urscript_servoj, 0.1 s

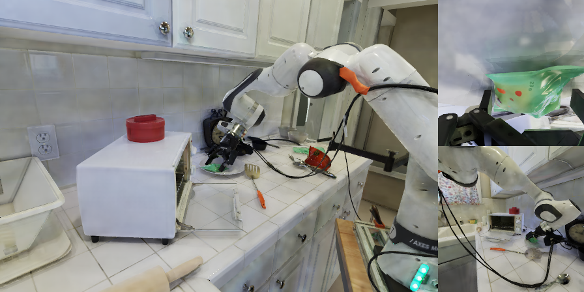R joints -10 45 -30 -90 67 104 -125, 641 -233 26, 31 61 -73, -85 52 6, 87. Camera 332 655 418, 29 -91 -29, -95 -32 4
servoj([-0.1757, 0.7768, -0.5296, -1.5643, 1.1745, 1.8070, -2.1741])
rq_move(2)

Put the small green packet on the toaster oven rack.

servoj([-0.1669, 0.7795, -0.5330, -1.5707, 1.1807, 1.8390, -2.1818])
